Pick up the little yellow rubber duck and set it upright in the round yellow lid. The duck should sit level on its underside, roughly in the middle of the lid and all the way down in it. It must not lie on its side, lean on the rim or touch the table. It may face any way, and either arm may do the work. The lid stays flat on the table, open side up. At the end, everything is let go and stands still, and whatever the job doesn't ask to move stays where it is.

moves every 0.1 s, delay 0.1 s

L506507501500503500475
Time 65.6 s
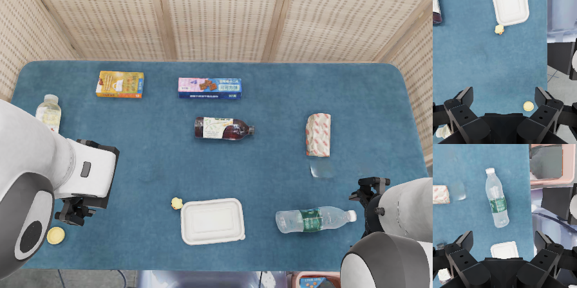C570 R567643258500600502488502401085e552561139 L441644275499600502488502401085e429560156

L511514501500506500475
L523531503499508500478
L530541504499509500487
L534551505499511500495
L533553505500511499500
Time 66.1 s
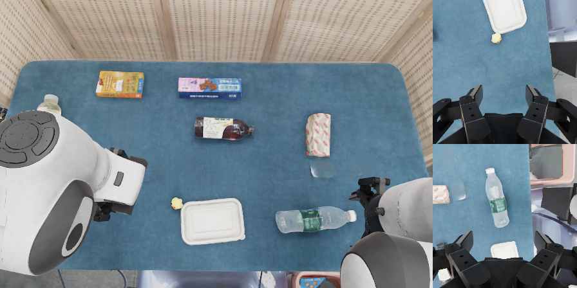C570 R567643258500600502488502401085e552561139 L451657275499600501475501403060e429558163

L530555505500511499500
L529556505500512499500
L527555504499512500500
L524555504499512500500
L518546504500511500500
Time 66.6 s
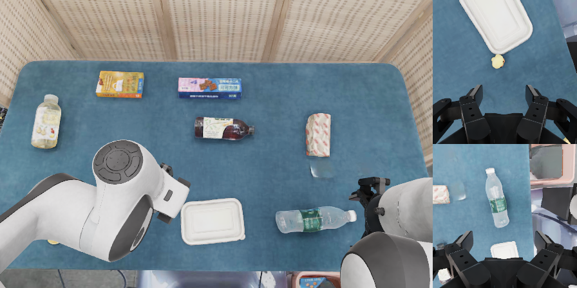C570 R567643258500600502488502401085e552561139 L466686277499600500454500411060e434553188

L514539504500510499500
L508524503500508499500
L506517502500507500500
L503507502500504500500
L501502501
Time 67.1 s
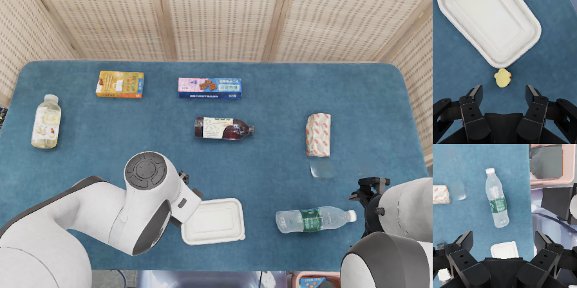C570 R567643258500600502488502401085e552561139 L471702278500600500440500420060e440554206

hold
hold
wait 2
L500507500
L501514500
L501524500
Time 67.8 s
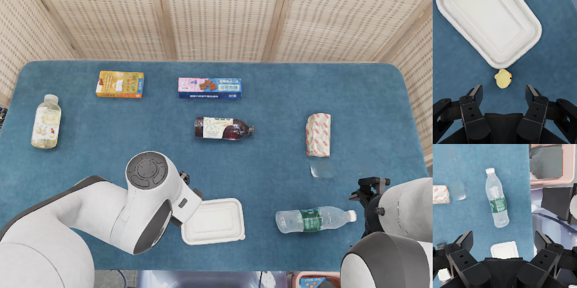C570 R567643258500600502488502401085e552561139 L472703278500600500440500420060e441555209

L501527501
L501522502
L501517502
L500511502
L500508501
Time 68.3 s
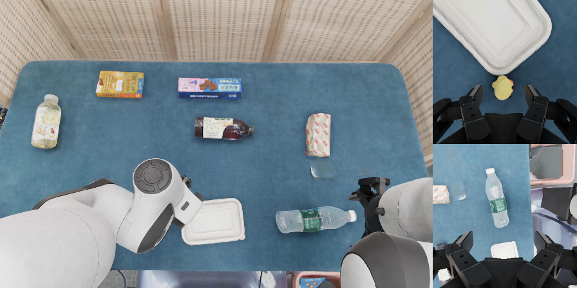C570 R567643258500600502488502401085e552561139 L472714278500600500440500420060e444558219

L501504501
L501502500
L501501500
hold
hold
L501501500500500500460
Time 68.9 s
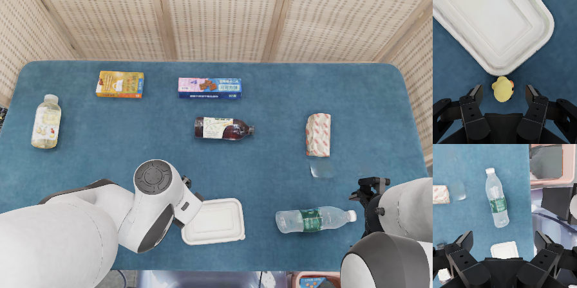C570 R567643258500600502488502401085e552561139 L472715278500600500440500420060e445559221

L500501500500500500460
L500501501500500500460
L500500501500500500460
L500500500500500500460
L500500500500500500469
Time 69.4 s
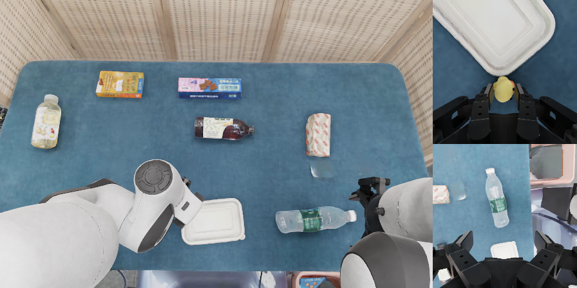C570 R567643258500600502488502401085e552561139 L472715278500600500440500420027e445559221

L498493499500500500478
L496486499500500500484
L481477495500500500483
L467473491500500500483
L449476486
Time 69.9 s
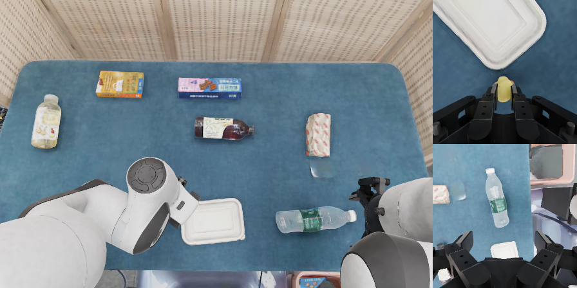C570 R567643258500600502488502401085e552561139 L470710278500600500440500420017e443557216

L442480485
L438487485
L438490485
L437493485
L437494485
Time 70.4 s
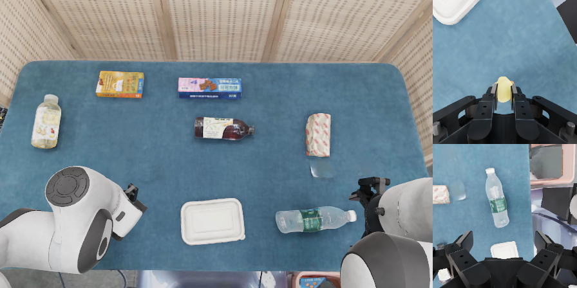C570 R567643258500600502488502401085e552561139 L437701270500600500441500420017e432552195

L437496485
L438498484
L439500485
L441501486
L450502489
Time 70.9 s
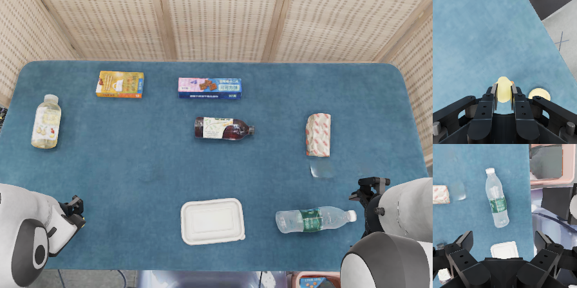C570 R567643258500600502488502401085e552561139 L404700262500600500441500420017e427553189

L459504491
L476505495
L485505497
L495503499
L498501500
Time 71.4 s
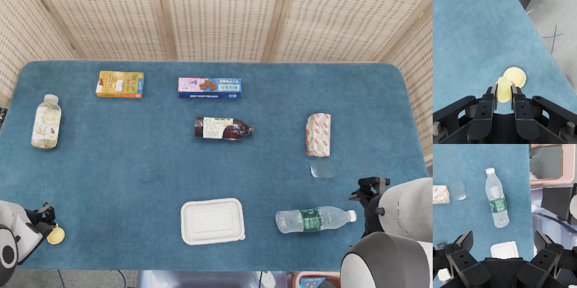C570 R567643258500600502488502401085e552561139 L388702259500600500440500420017e424553193

hold
hold
L497504496
L494508491
L493515489
L494518491
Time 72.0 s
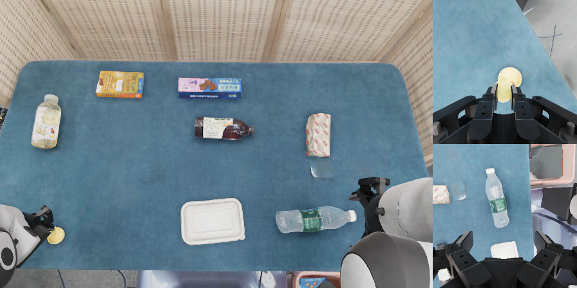C570 R567643258500600502488502401085e552561139 L387704256500600500440500420017e423553196

L497519496
L499517499
L500513501
L499510501
L499507501
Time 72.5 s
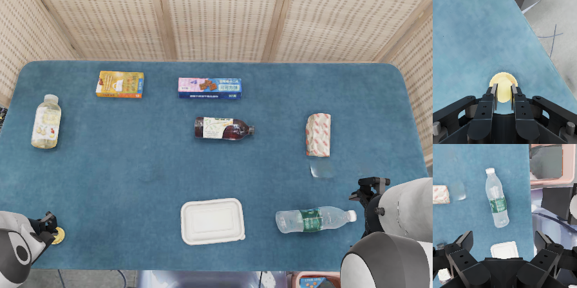C570 R567643258500600502488502401085e552561139 L386712254500600500440500420017e421555207

L500505501
L501502501
hold
hold
hold
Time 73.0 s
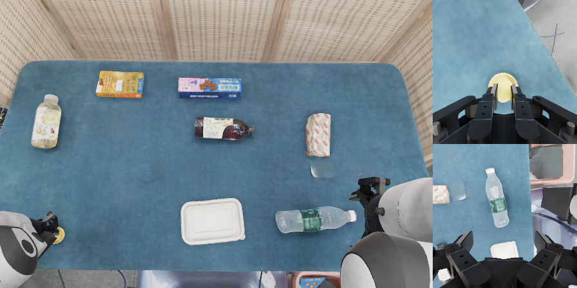C570 R567643258500600502488502401085e552561139 L385714255500600500440500420017e421556211

L500501500499500500521
L500501500499500500521
L500500499500500500521
L500500499500500500513
L500499500500500500505
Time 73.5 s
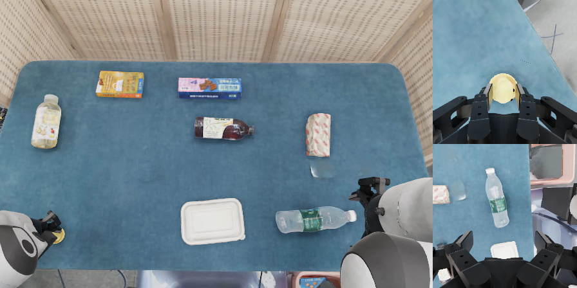C570 R567643258500600502488502401085e552561139 L385715255500600500440500420035e421556212

hold
hold
hold
hold
hold
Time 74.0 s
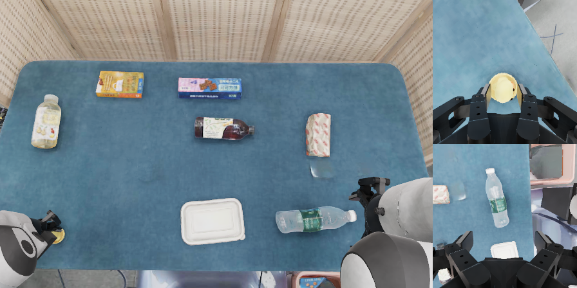C570 R567643258500600502488502401085e552561139 L385714255500600499440500420038e421556211

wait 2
L500495500500500500540
L500490500500500500540
L500477500500500500540
L500468499500500500537
L499461498500499500528
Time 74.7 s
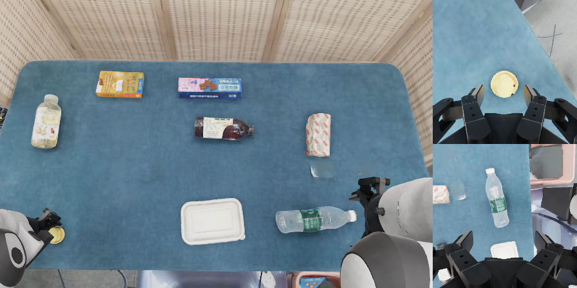C570 R567643258500600502488502401085e552561139 L386708255500600500440500420061e421554201

L499460498500500500520
L501472499500500500512
L500482500
L499495500
L499498501
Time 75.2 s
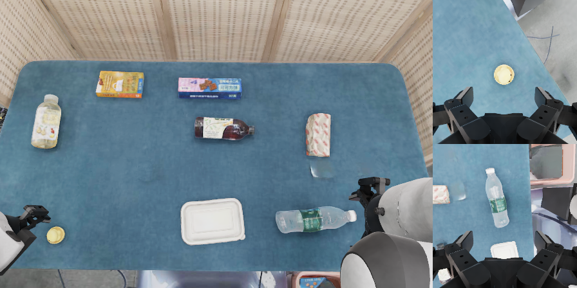C570 R567643258500600502488502401085e552561139 L386693255500600500441501420085e426554177

hold
hold
hold
hold
hold
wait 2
